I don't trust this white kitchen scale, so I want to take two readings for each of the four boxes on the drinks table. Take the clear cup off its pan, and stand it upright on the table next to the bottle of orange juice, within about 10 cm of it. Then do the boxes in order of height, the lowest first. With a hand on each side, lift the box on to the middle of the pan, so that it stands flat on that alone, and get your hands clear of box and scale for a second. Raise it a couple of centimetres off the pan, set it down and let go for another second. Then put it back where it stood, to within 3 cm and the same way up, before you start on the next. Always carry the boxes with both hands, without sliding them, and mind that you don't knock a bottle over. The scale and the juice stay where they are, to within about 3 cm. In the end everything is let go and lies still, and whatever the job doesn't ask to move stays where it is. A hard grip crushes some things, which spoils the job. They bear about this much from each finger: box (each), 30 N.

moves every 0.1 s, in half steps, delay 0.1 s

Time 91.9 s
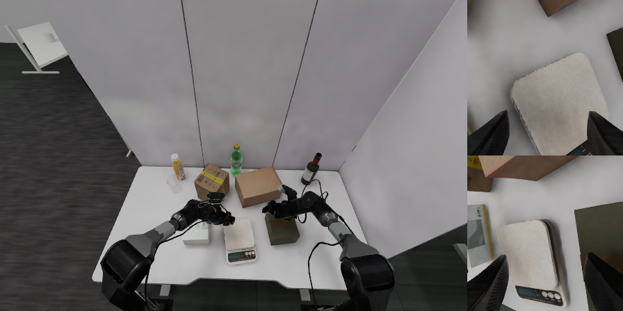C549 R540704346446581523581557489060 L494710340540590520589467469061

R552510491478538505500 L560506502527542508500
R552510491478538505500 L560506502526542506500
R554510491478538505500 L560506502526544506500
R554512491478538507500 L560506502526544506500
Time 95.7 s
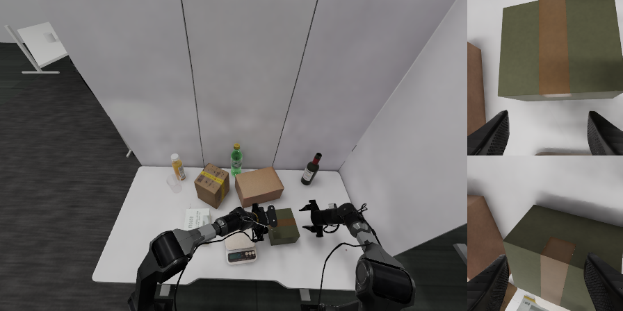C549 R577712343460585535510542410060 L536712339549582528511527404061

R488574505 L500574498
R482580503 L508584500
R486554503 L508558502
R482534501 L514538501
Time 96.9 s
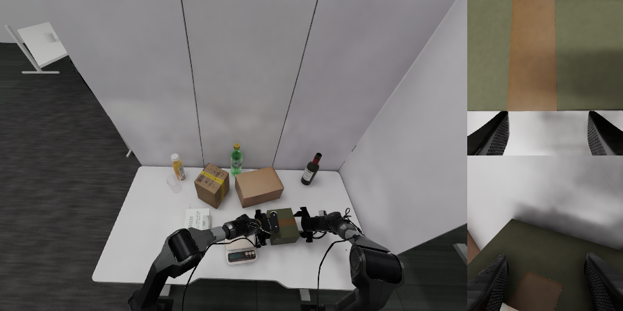C549 R572727344461585536509542410060 L540727340548583529511527404061

R436498462489480517500 L550450497511504479500
R438484466489482515500 L552430499513504477500
R440470468491482515500 L554408501514504475500
R442448468491484515500 L552388499513504477500
R444428469491482513500 L550368497513504477500
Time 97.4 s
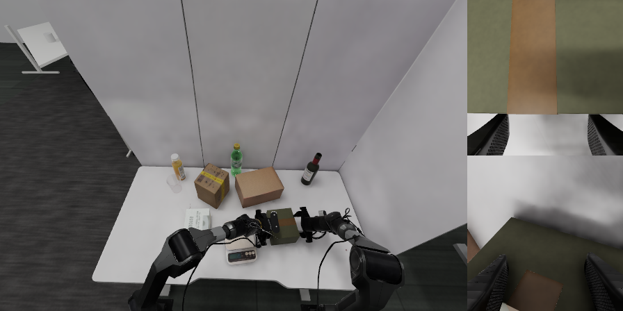C549 R571726343461585536509542410060 L540727340548583528511526404061

R446416473491484513500 L550354497512504475500
R448414475493484512500 L550350495514504473500
R448438473491484513500 L550374495512504473500
R448462473491484513500 L552398493512504475500
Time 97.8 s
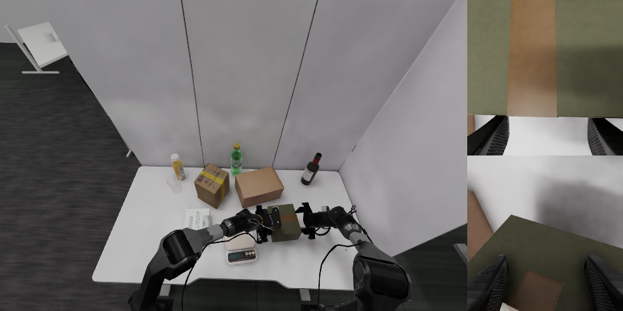C549 R571716344460585536509542410060 L540717340547583528511526404061

R450480473491484513500 L552416493512504475500
R450486471491484511500 L552422493512504475500
R450486473491486511500 L552422495512506473500
R450486473491486513500 L552422495514506473500
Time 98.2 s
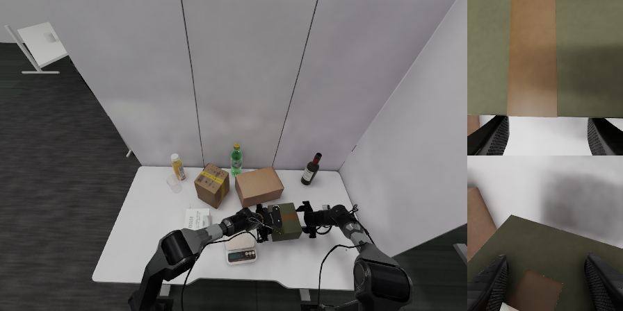C549 R571714344460585535509542410060 L540715340547584528511526404061

R450484473493486512500 L552420497514506473500
R450484475493484512500 L552420497514504473500
R450484475493484512500 L552420497514504473500
R426484471493486510500 L526420494514504475500
R402484468493486510500 L500420492514504475500
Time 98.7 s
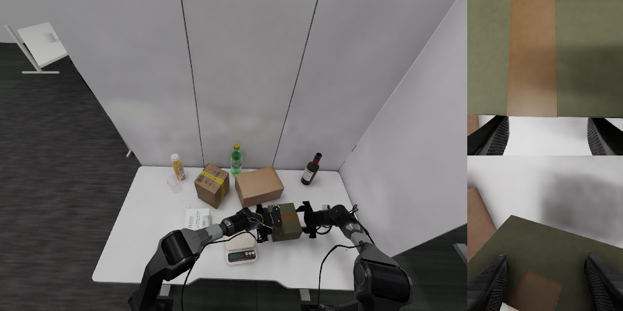C549 R571714343460585535509542410060 L540715340547584528511526404061

R386482465493486510500 L479422491514504475500
R384484465495488508500 L474426494516504475500
R386484467497490508500 L474428496517504477500
R388484469497490508500 L474430498517504477500
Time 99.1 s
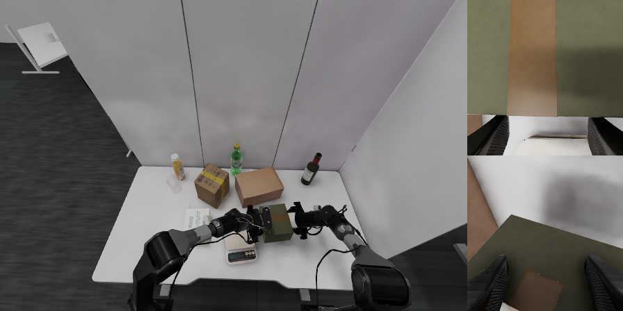C549 R559713342460585534510541409060 L528714338546584528512525404061

R388484469496490506500 L472434498517504479500
R388482471498492506500 L468438500517502479500
R390482473500492506500 L466440500517502481500
R392480475500492506500 L466442500517502481500
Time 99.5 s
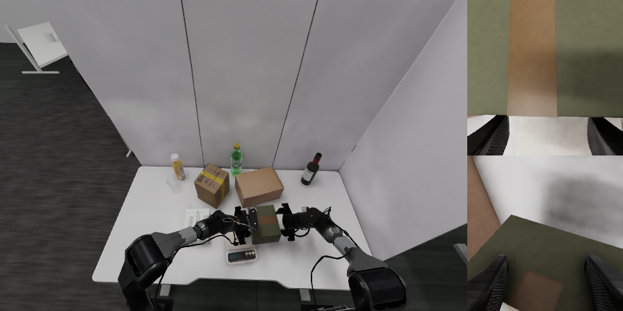C549 R547713340460585534510541410060 L515713336546585528512525404061

R392478477502492506500 L464444498515502483500
R392476479502494506500 L462448498515502485500
R393474485504494506500 L460450500513502485500
R391474489504494506500 L456454501513502487500
